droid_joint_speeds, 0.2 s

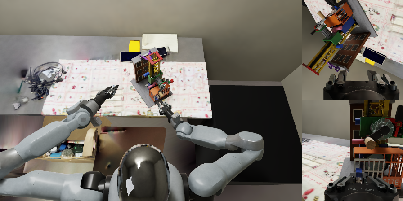R joints -4 35 -70 106 62 19 28, 543 -68 72, 83 50 -25, 51 -86 0, 14. L joints -99 -21 135 -130 39 5 17, 520 177 304, 80 -40 -45, 14 85 -51, 50. Camera -1 -19 1221, 43 -1 -90, -2 -100 0

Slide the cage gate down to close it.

[-0.04, 0.04, -0.02, -0.07, -0.03, 0.06, 0.00, 1.00, 0.00, 0.00, 0.00, 0.00, 0.00, 0.00, 0.00, 0.51]
